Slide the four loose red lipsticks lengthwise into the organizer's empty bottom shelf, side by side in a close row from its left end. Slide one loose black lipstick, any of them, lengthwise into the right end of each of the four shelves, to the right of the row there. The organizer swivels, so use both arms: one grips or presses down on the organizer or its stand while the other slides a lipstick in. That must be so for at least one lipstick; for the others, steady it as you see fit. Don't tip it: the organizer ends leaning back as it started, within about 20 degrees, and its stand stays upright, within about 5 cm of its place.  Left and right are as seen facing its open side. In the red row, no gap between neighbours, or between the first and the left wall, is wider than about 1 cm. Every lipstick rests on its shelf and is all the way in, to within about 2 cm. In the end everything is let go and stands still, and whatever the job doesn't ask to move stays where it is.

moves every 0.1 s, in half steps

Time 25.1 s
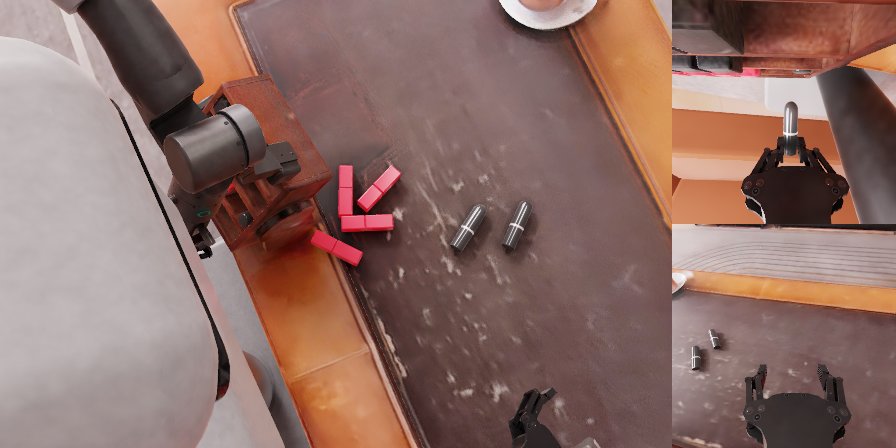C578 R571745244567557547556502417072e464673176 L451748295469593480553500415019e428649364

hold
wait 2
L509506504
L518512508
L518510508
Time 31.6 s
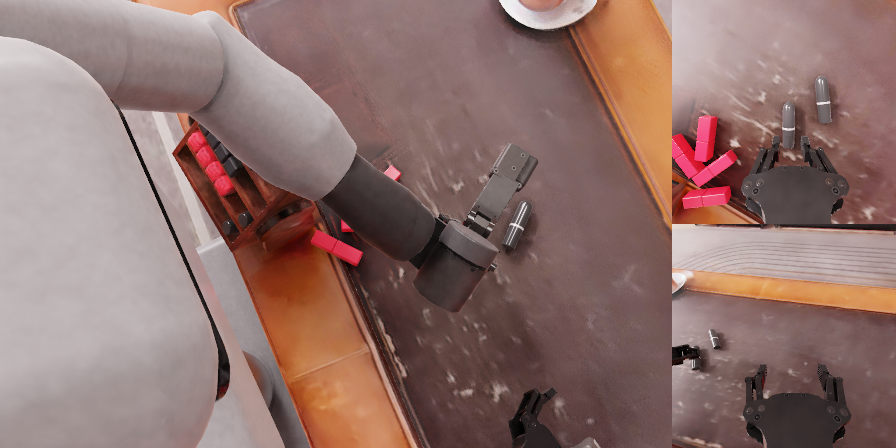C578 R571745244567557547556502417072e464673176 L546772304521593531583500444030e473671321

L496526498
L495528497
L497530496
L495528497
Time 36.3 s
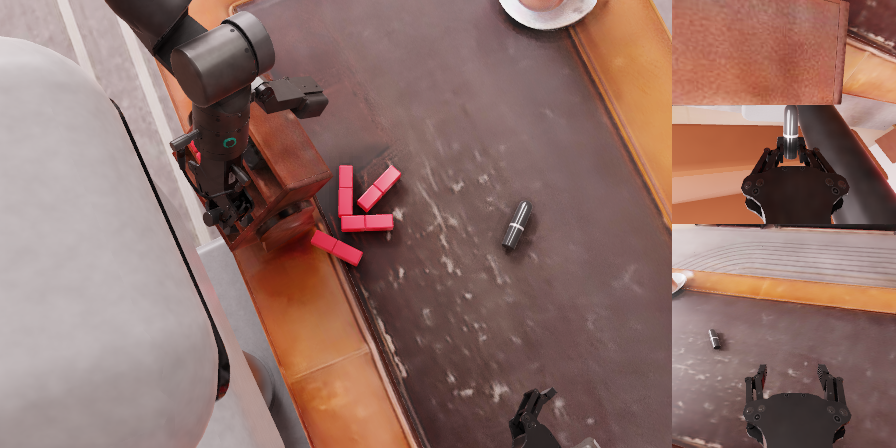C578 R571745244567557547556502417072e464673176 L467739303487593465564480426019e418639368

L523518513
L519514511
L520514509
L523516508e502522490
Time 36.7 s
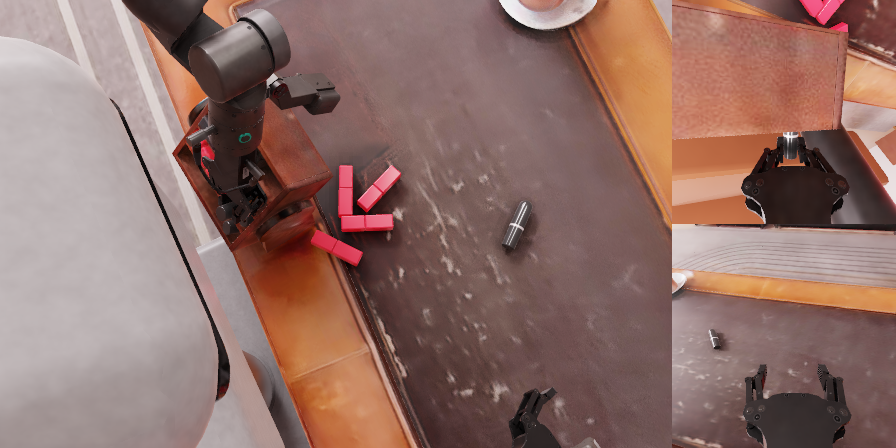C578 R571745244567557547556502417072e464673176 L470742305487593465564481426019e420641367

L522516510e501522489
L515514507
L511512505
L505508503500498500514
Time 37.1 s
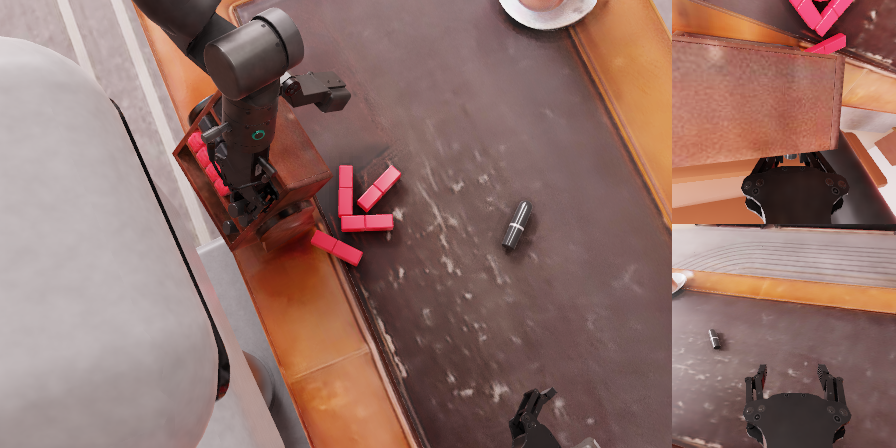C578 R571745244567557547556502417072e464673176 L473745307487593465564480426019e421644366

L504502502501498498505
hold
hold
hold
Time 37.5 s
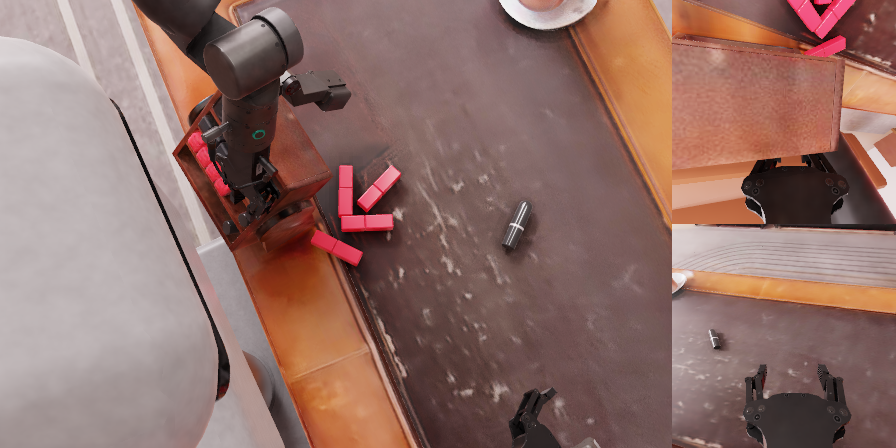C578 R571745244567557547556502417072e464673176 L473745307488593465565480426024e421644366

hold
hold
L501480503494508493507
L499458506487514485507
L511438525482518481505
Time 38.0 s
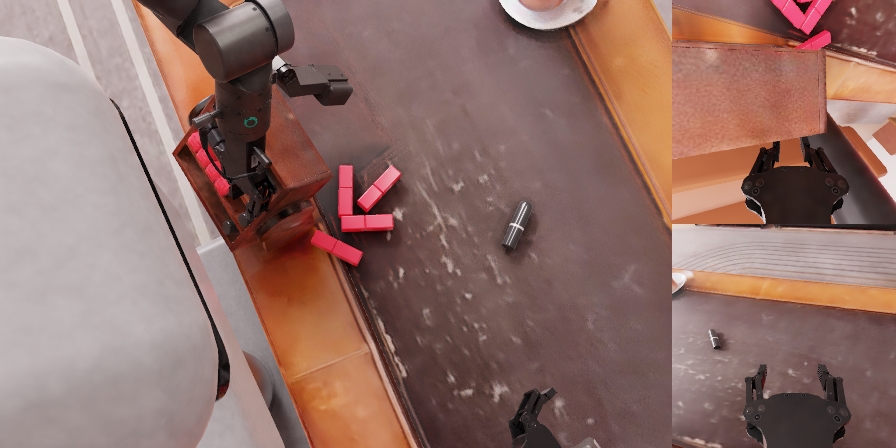C578 R571745244567557547556502417072e464673176 L474739307492591459558470424030e418639368

L523428537481522480500
L538422551484522477500
L545418556484520477500
L545420559485518480500
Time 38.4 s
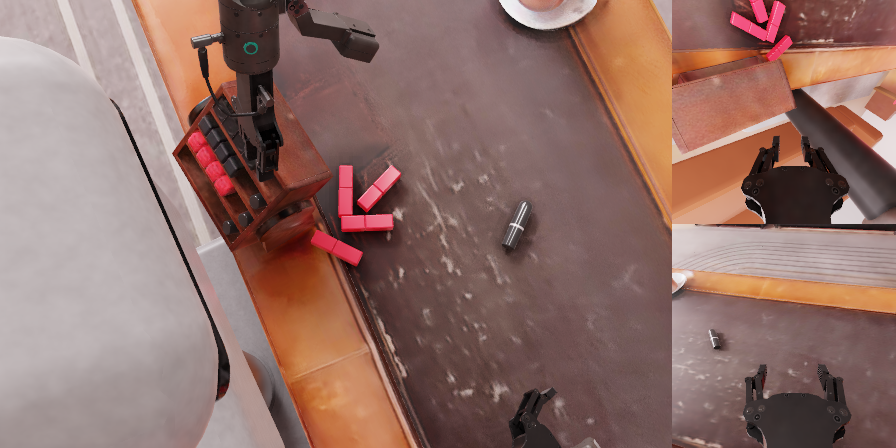C578 R571745244567557547556502417072e464673176 L479725314498585448541453422030e415628371

L546424561487516481500
L531456539492508488500
L514488518
hold
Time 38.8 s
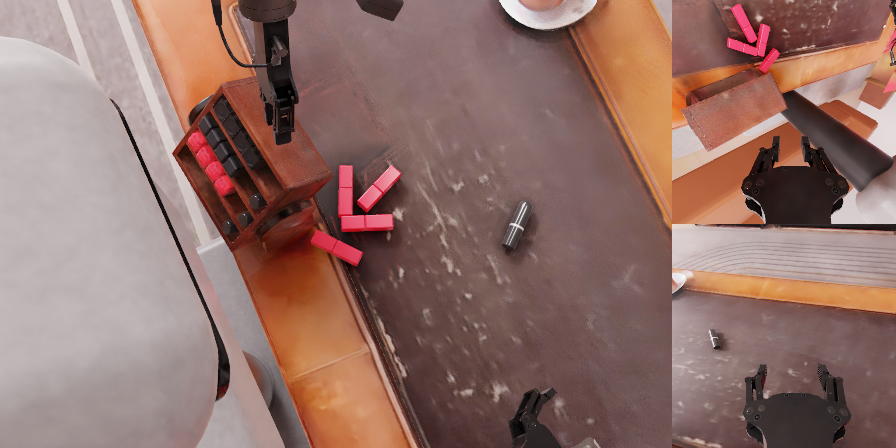C578 R571745244567557547556502417072e464673176 L485715322501582442531445422030e415625371

hold
L503504504e502502501
L513516510504496497500e504506500
L524532515507492494500e509514500
L536548521509490491500e513520500
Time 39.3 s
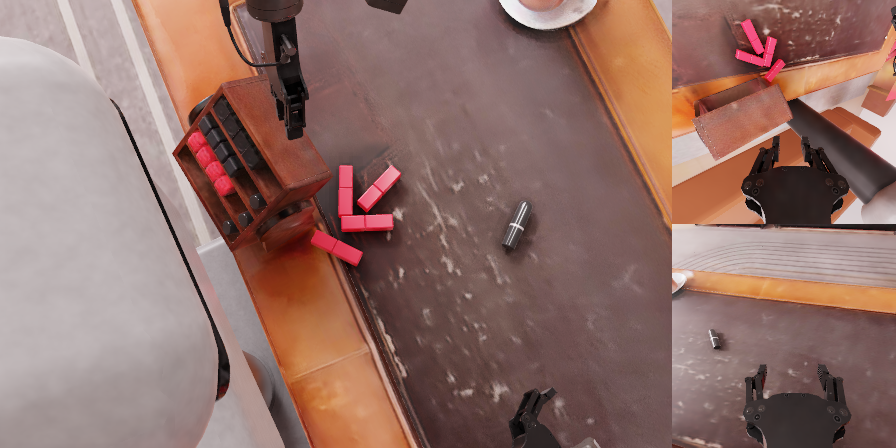C578 R571745244567557547556502417072e464673176 L488718324505584445532447422030e415626371

L546562528510488487500e520526500
L556572537514488484500e525530498
L560578541516490481500e529534498
L566582544517494477500e535536496
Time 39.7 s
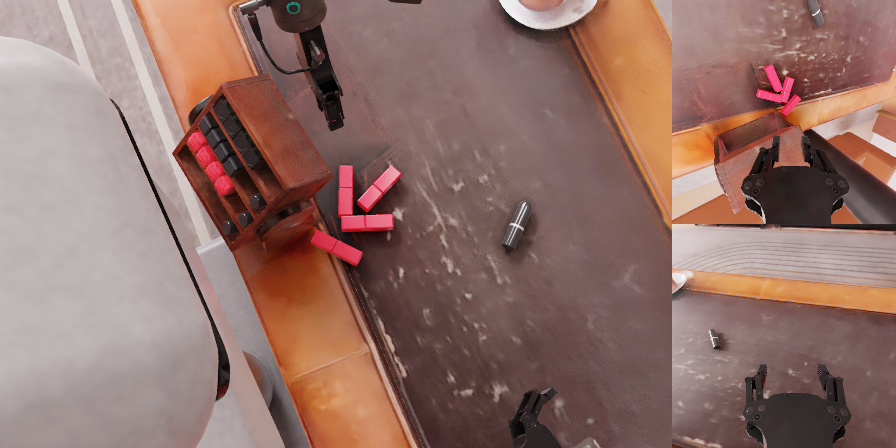C578 R571745244567557547556502417072e464673176 L502735333522587457531452418030e421632371

L568582543521500474500e539538496
L570580539523508469500e545538494
L572574531524516467500e549536494
L568566520525526465500e554534492
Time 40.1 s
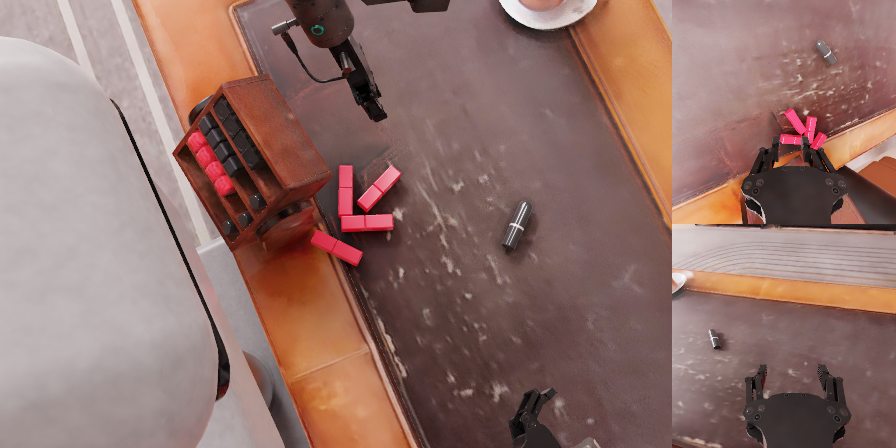C578 R571745244567557547556502417072e464673176 L517750342541586470512462408030e430640370

L565554502523536464500e555532490
L555546486523546464500e559528488
L545538470521556465500e561524487
L527534455519564469500e562522485
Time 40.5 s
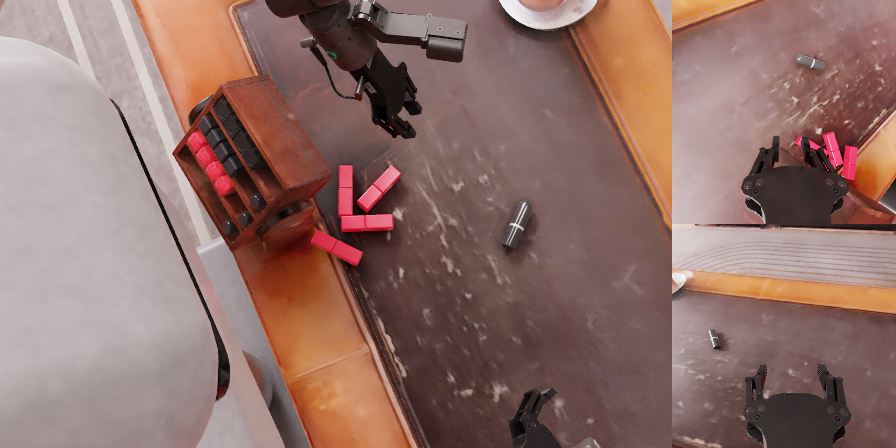C578 R571745244567557547556502417072e464673176 L528759337552578465468479407030e442645367

L511532448517570473500e561518482
L491530443515574476500e561514482
L473530450515578483500e559510481
L455530459514578489500e555506481
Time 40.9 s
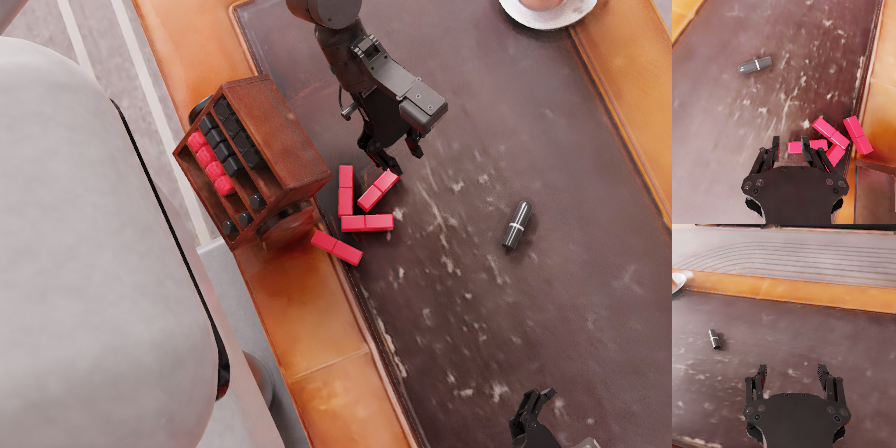C578 R571745244567557547556502417072e464673176 L526764326542575448426495433030e452648364

L446528475512574492500e552504482
L439526489512570497500e547500484
L440522505513564500500e540498485
L447516515512554503500e535498487
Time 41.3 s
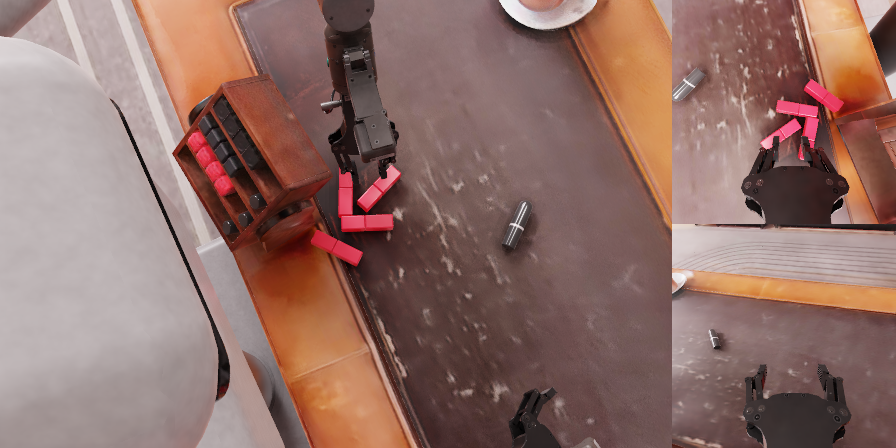C578 R571745244567557547556502417072e464673176 L511769323511579440401502484030e462649360

L456512519509542504500e529496489
L469508519507532503500e521498492
L482504514505520503500e513498495
L496500505502506501500e505498498
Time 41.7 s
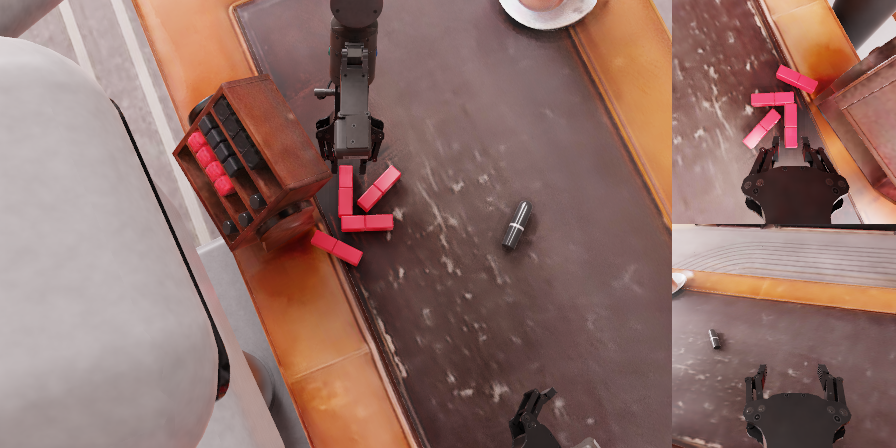C578 R571745244567557547556502417072e464673176 L506771326498582443400500503031e466648359

hold
hold
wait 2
L497510496
L497522492
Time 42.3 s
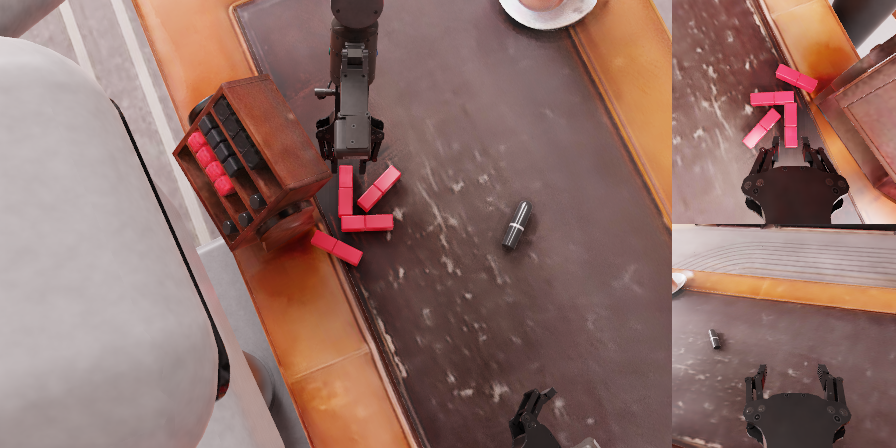C578 R571745244567557547556502417072e464673176 L506771326498582443400500504031e466648358

L494528489500498500500
L494530493
L496530498
L501526498
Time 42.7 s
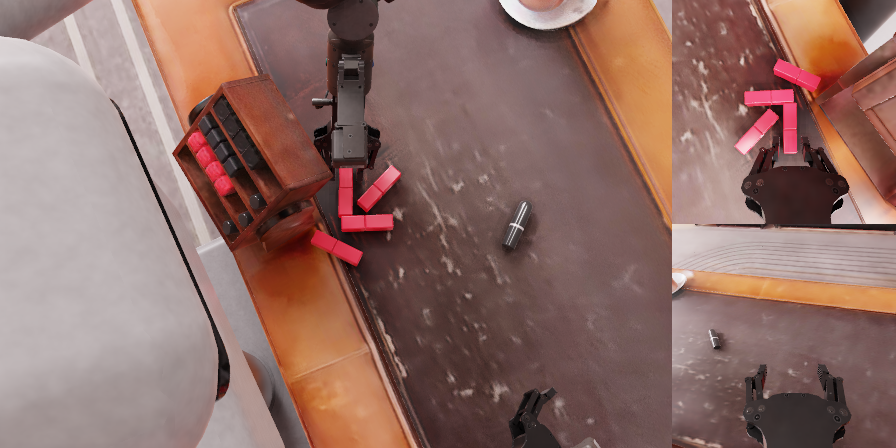C578 R571745244567557547556502417072e464673176 L505777325498582443400500503031e467653354

L499520497
L498518499
L498510499500500500469
L501504498500498500469
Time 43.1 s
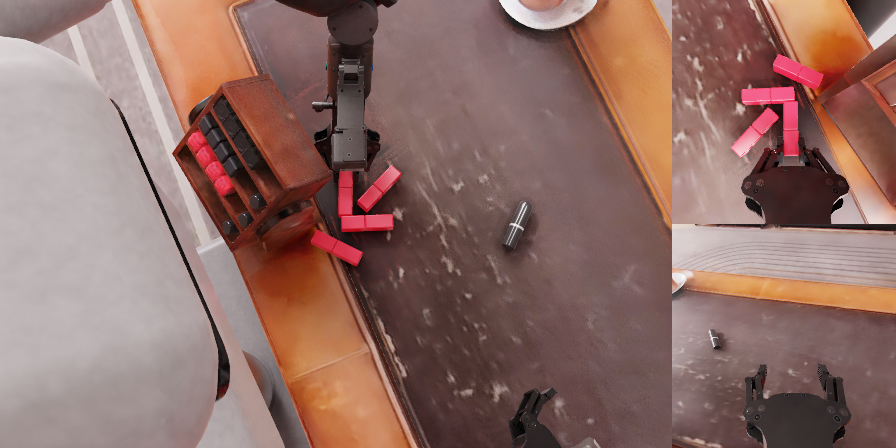C578 R571745244567557547556502417072e464673176 L505780325498582443400500503019e468657350

L500502500500498500482
L498502499500500500482
L498502499500500500482
L505480513500488496490
L509456528500478491490
L517438554501472487490
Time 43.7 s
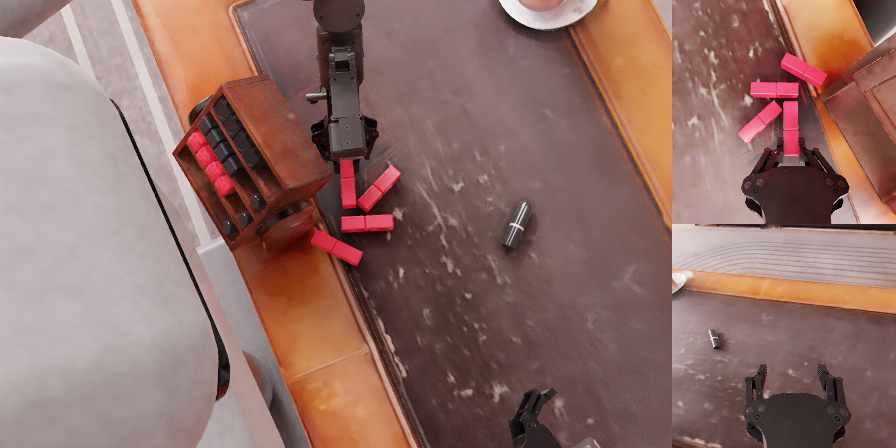C578 R571745244567557547556502417072e464673176 L506775329508582444400504492019e463651358

L525432565500468485490
L529430575500466485490
L530430582500466485490
L529434584500468485490
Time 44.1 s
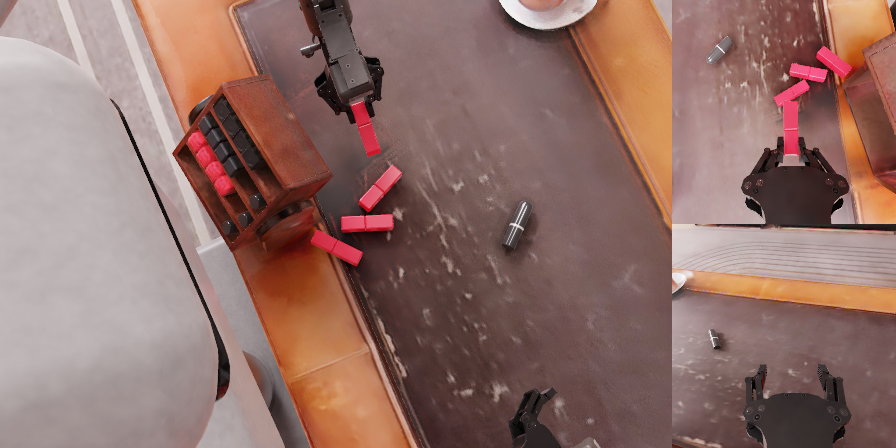C578 R571745244567557547556502417072e464673176 L511761345530580448406514468019e452640368

L528438582501470487490
L517464548501484494490
L508486515
L504496497
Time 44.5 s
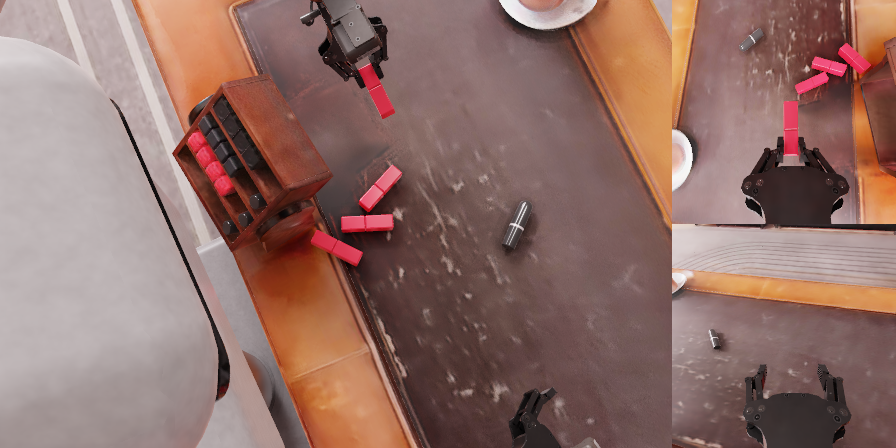C578 R571745244567557547556502417072e464673176 L513755353538579452410518459019e447636371

L504496500
L504498500
L504498500
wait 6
L496500503500494500490e495498502
L490498511497480501490e481490507
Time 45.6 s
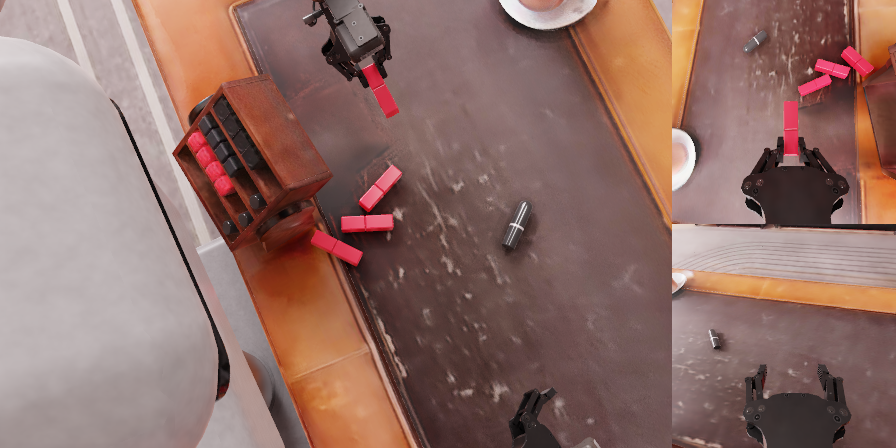C578 R571745244567557547556502417072e464673176 L514755353540579453412518455019e446635372

L472502522496462503490e464482512
L447506533498446508490e446472512
L415510540497432516490e432462513
L380514544498422523490e422456510
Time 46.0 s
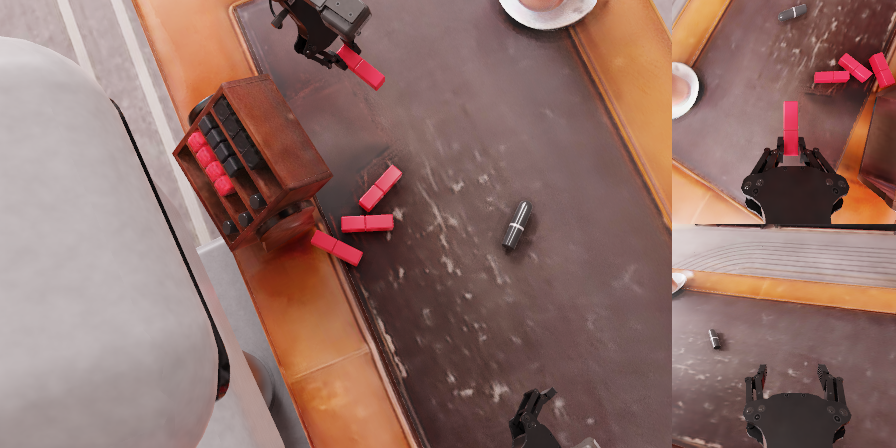C578 R571745244567557547556502417072e464673176 L507755360551580469434514426019e437630374

L338520539502416534490e416452505
L299518519500414542490e410448498
L271510490499418550490e412448490
L255496457498426556490e415448483
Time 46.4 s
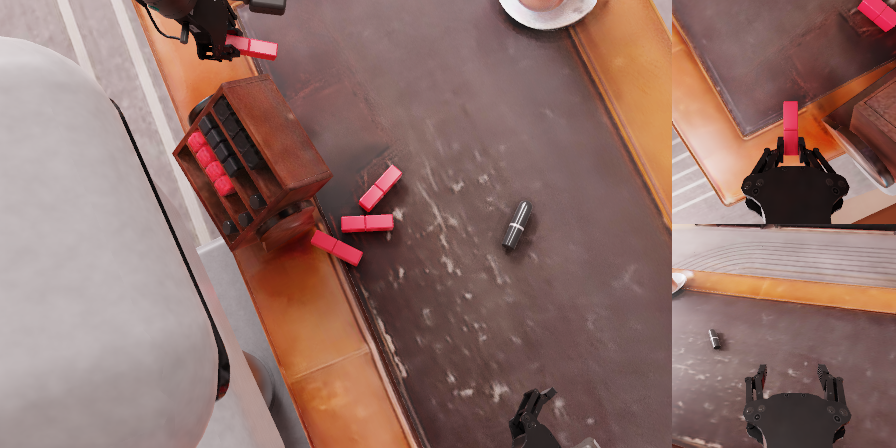C578 R571745244567557547556502417072e464673176 L462758366530595503496504400019e418619373

L263478423494436557490e422452479
L289464399490448555490e432456475
L326456395489460548490e447464477
L377456409488472534490e460472481
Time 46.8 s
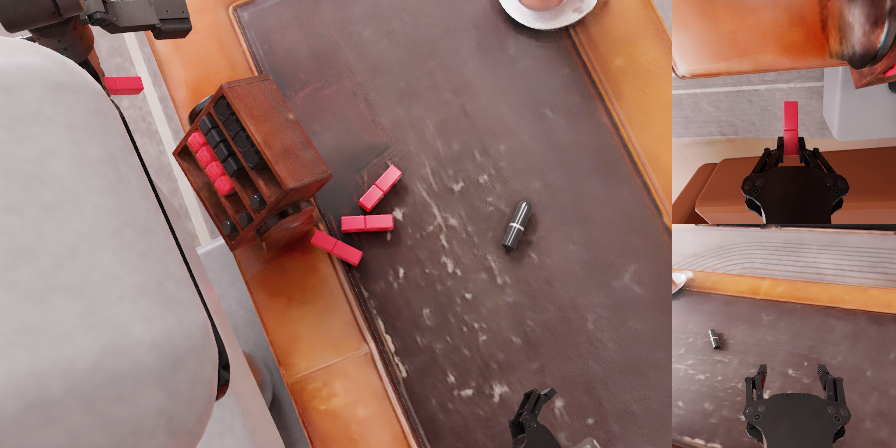C578 R571745244567557547556502417072e464673176 L422751347493600501531503405019e405611369

L429470440493484521490e474484486
L474488475498494508490e487494494
L494498493
L496498498
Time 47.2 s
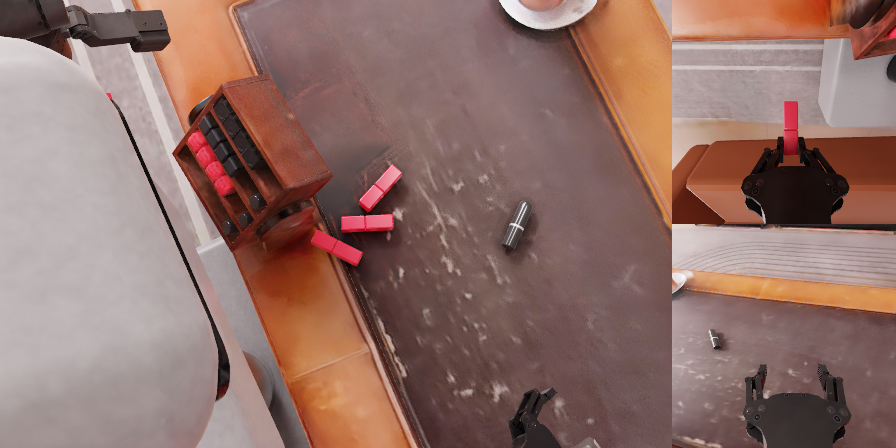C578 R571745244567557547556502417072e464673176 L416749342487599499535503406019e403610367

L495498497
L495498497
L495500497
L496500498
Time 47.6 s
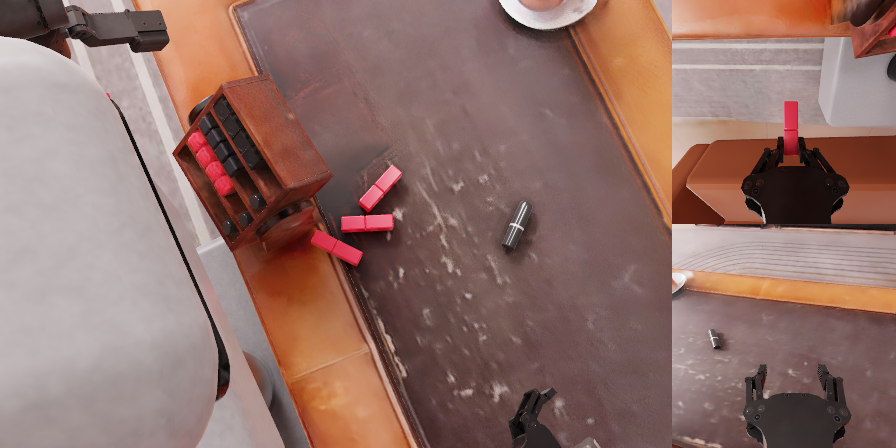C578 R571745244567557547556502417072e464673176 L416749342487599499535504406019e403610368

hold
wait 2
L520502490499500497490e511506505
L566506462501494489490e541526521
L608508425501484483490e572552531
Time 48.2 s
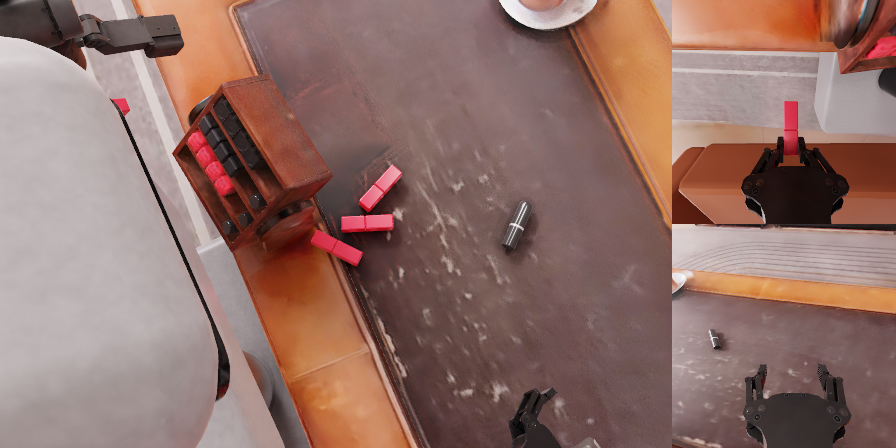C578 R571745244567557547556502417072e464673176 L425750338491600500540503408019e408613370

L606502386498478486490e588570528
L576494379495478496490e583572516
L539492408493486501490e555554506
L514496456496496500490e522524501
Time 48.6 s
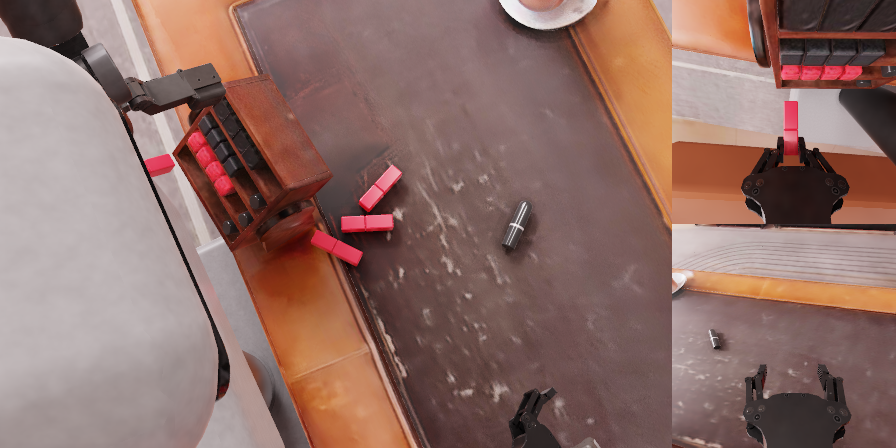C578 R571745244567557547556502417072e464673176 L437749319495600497551500414019e421625373

L502500490
hold
hold
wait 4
R498498514502496501500e504502502
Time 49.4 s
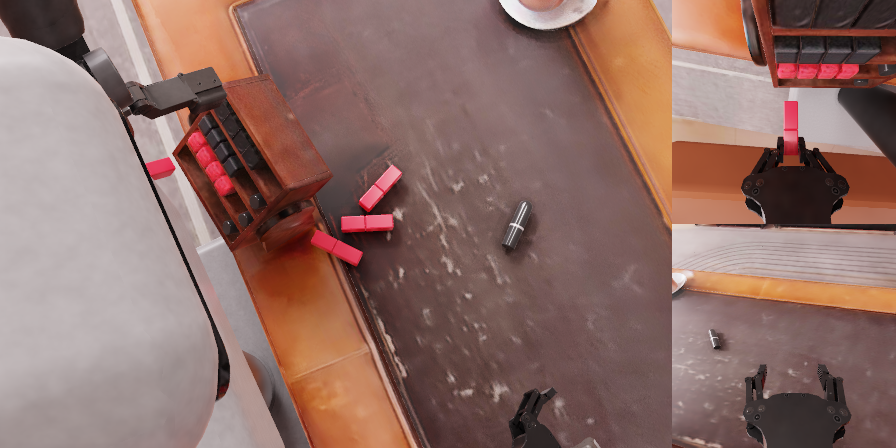C578 R571745244567557547556502417072e464673176 L438749318495600497552500414019e422625373

R492490551504488500500e514506504
R481478603509476500500e527512508
R464464649513464500500e541518512
R443450679516454499500e552520516
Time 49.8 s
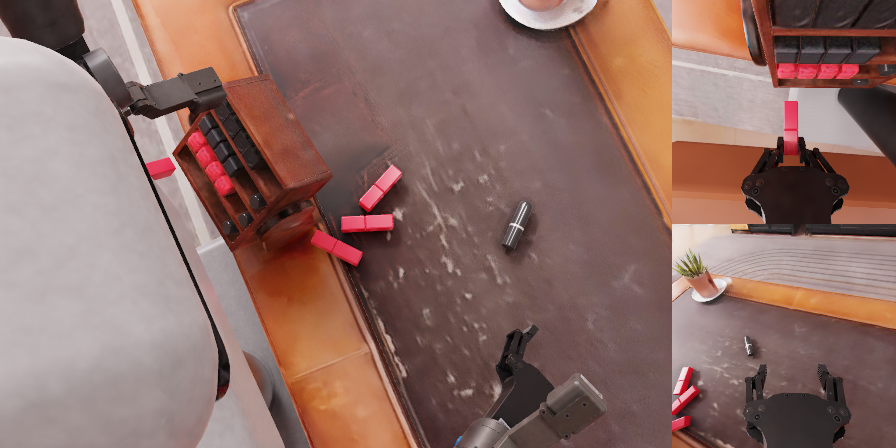C578 R565739268556553564571508430072e470676178 L438749318495600497552500414019e422625373

R419442694517446497500e561520520
R394436695515440496500e571518522
R367438681511434494500e578516523
R345442657506430492500e581512525
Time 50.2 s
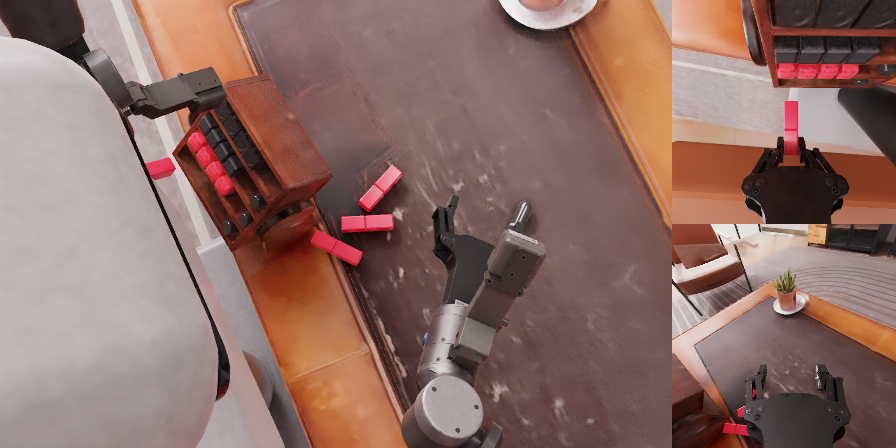C578 R545728302528545585592512463072e482679182 L438749318495600497552500414019e422625373

R332456625502428490500e583506525
R328470590499430488500e581500525
R335490551492434488500e578496523
R348506519490438489500e574492521
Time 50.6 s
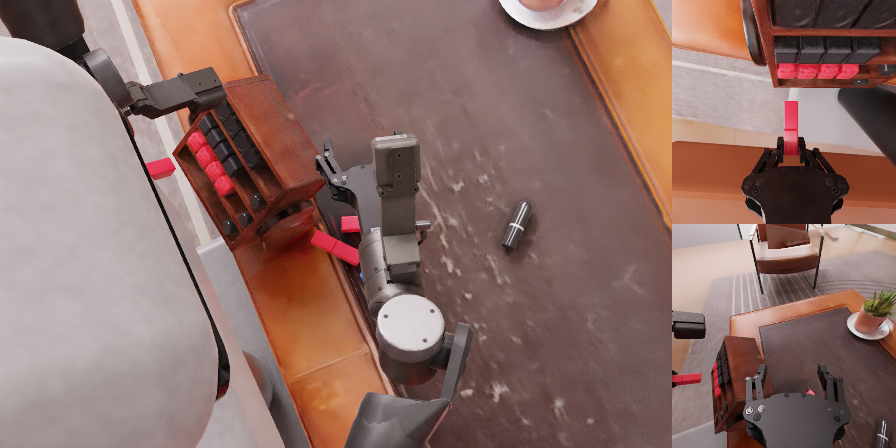C578 R506721322482546587598505518072e500679187 L438749318495600497552500414019e422625373

R370520495488444488500e569488519
R395530475486452487500e559488516
R420532467487462490500e547488513
R445528470488474492500e533490509
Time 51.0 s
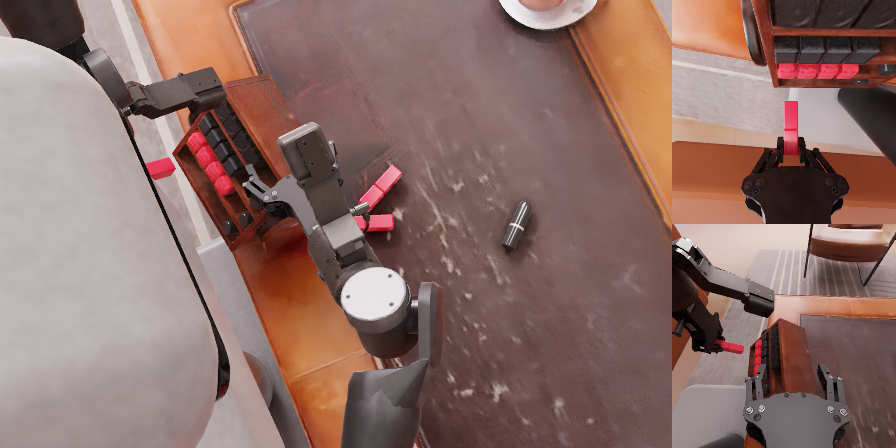C578 R486726318460555573588501548072e511677191 L438749318495600497552500414019e422625373

R472520480492484494500e522494506
R491508491497494496500e510496502
R501504498
hold
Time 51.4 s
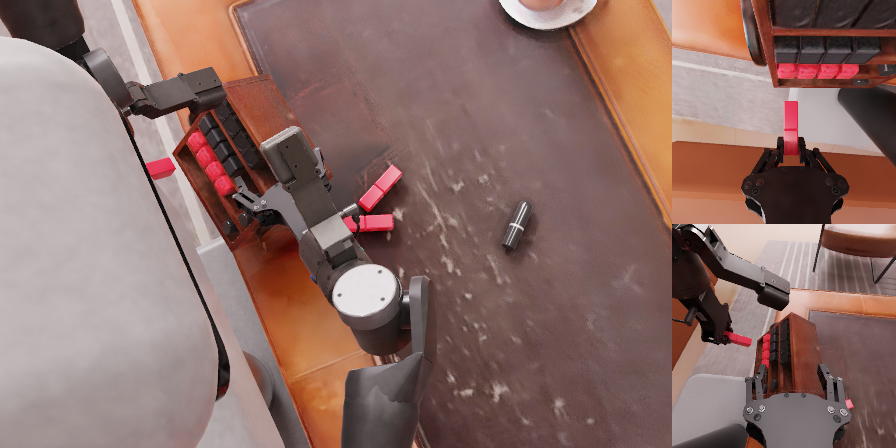C578 R483728316458557570586500552072e513676191 L438749318495600497552500414019e422625373

hold
hold
R508506502500500500460
R514512504500500500460
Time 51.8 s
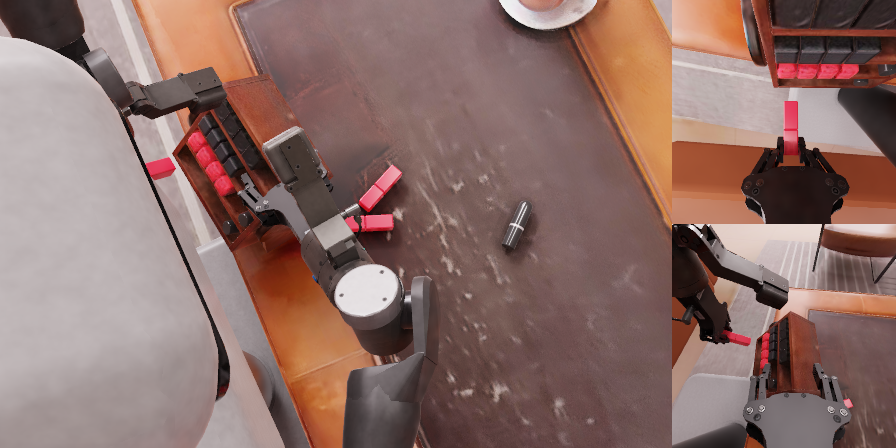C578 R484729316458558570586500551050e513676191 L438749318495600497552500414019e422625373

R509510504500500500460
R503506504500500500460
R499506502502500501471
R497508501502500501488
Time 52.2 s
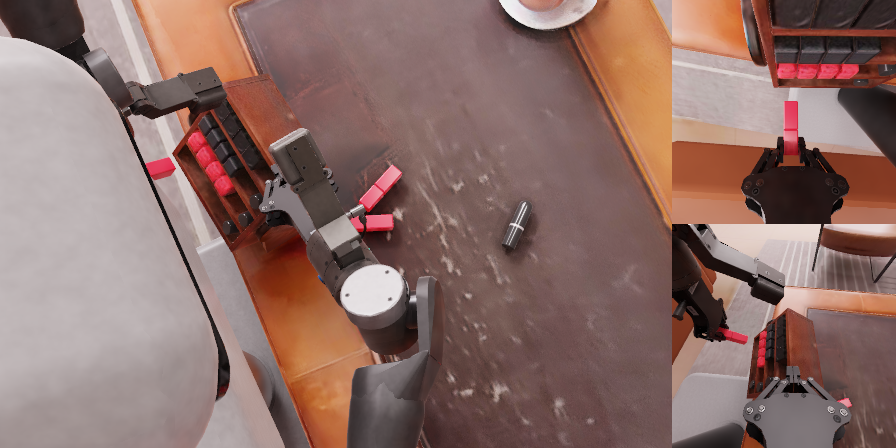C578 R485730317458557570586500551000e513676192 L438749318495600497552500414019e422625373

R496510500
R494510499
R496510500
R496510500
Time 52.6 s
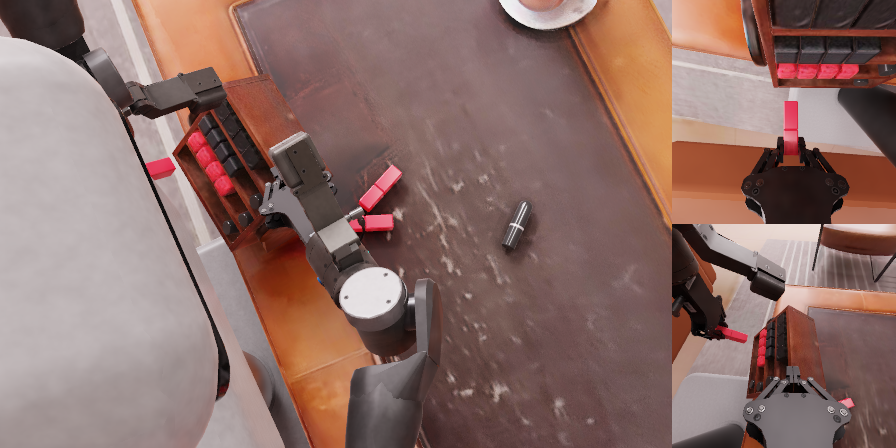C578 R485733317458557570586500551000e513676192 L438749318495600497552500414019e422625373

R496508500
R494508499
R495510497
R495510496
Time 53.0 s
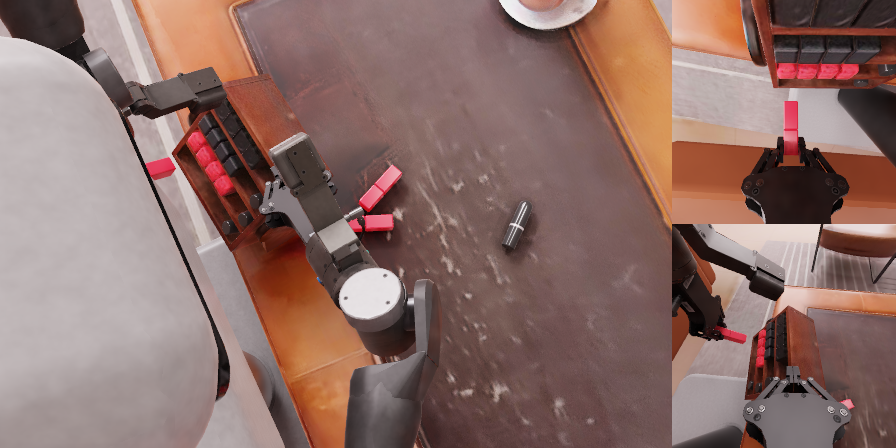C578 R485733317458556571586499551000e513676192 L438749318495600497552500414019e422625373

R495510496
R494510495
R494508495
R494508495
R494508495
R494508495
R494508495
R494508495 L508506506
R494510495 L516512512
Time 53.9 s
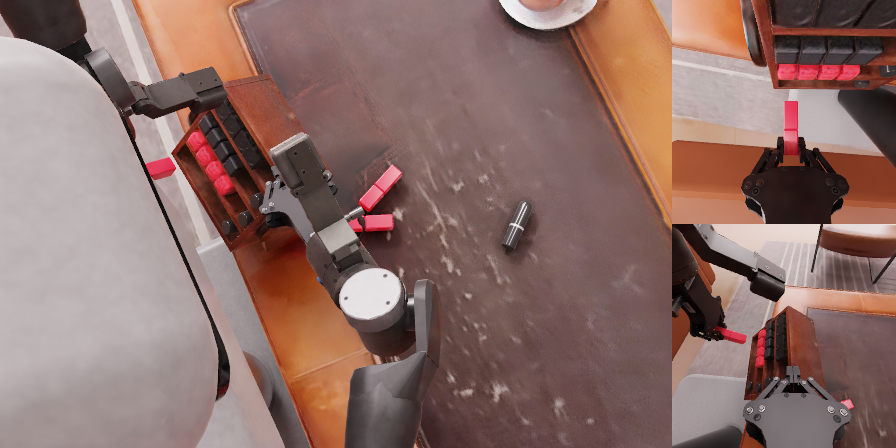C578 R485733317458556571586499551000e513676192 L438750319494600497552500415019e422626373

R494508495 L523516517
R494508495 L521514516e495506497
R494508495 L521516516e495508497
R494508495 L517518515
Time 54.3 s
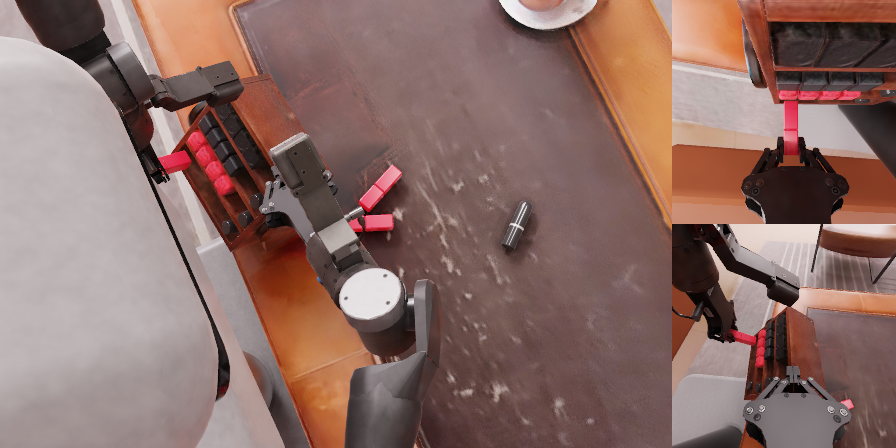C578 R485733317458556571586499551000e513676192 L443753322495600497552500414019e423627373

R494508495 L518518513
R494508495 L519516511
R494508495 L520516514
R494508495 L522518515
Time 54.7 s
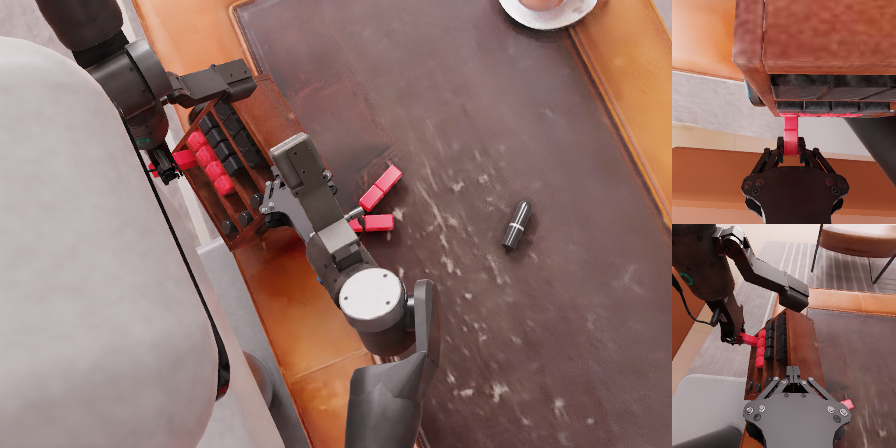C578 R485733317458556571586499551000e513676192 L446756324494600497552500415019e425629373

R494508495 L522518515
R494508495 L517516515
R494508495 L511514514
R494508495 L507508510500500500514
